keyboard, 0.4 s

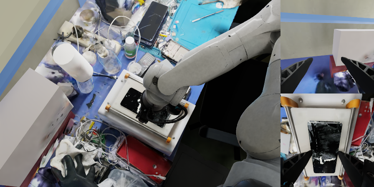R 21 884 291, -15 99 7, -50 -1 -87, 73. L -334 790 -45, -78 26 57, 59 -2 81, 82. Camera 1012, 0 93 35, 100 0 0

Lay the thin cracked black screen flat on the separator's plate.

R> d1 r2 w1 z10
